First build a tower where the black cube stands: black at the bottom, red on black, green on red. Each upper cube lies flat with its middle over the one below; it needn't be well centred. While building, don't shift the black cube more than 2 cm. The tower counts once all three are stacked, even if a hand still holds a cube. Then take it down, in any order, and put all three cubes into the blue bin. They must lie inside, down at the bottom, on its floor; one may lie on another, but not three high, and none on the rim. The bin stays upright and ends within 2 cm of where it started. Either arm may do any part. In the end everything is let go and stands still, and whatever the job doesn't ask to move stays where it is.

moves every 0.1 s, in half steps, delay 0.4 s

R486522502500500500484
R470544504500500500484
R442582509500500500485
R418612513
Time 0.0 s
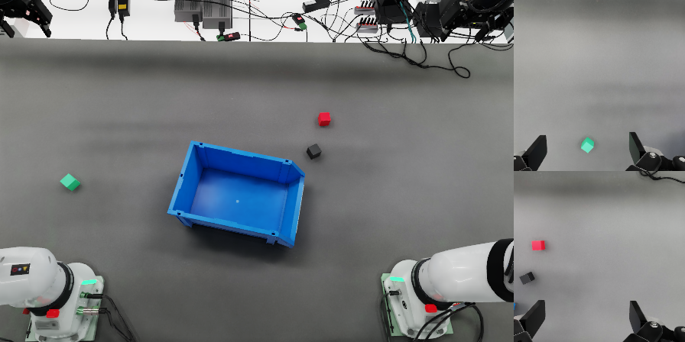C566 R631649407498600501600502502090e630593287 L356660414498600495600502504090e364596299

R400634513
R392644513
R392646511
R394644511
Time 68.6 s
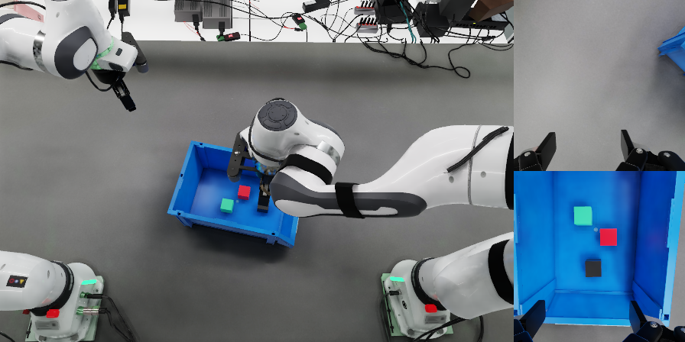C566 R512707329500600500519500598089e611593279 L408698392500600500551500414074e373591284

hold
hold
hold
hold
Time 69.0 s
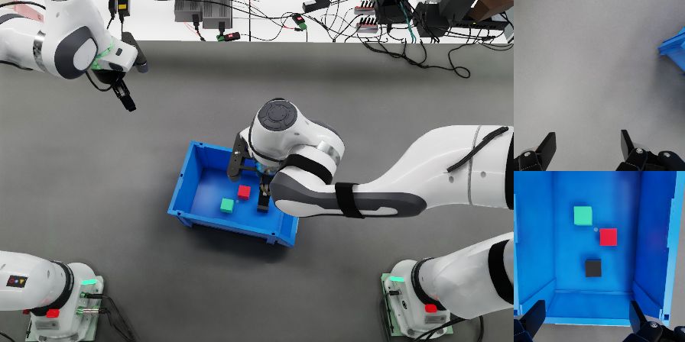C566 R512707329500600500519500598089e611593279 L408698392500600500551500414074e373591284

hold
hold
hold
hold
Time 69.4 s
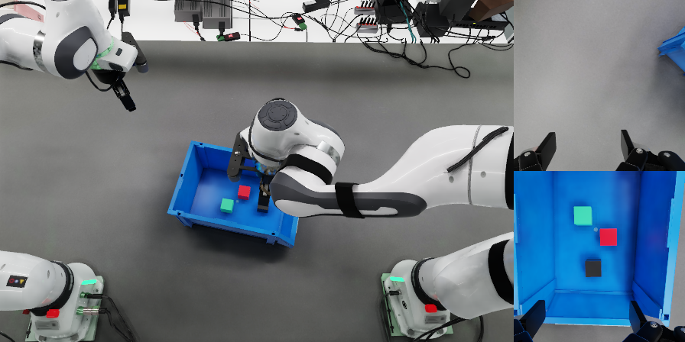C566 R512707329500600500519500598089e611593279 L408698392500600500551500414074e373591284

done
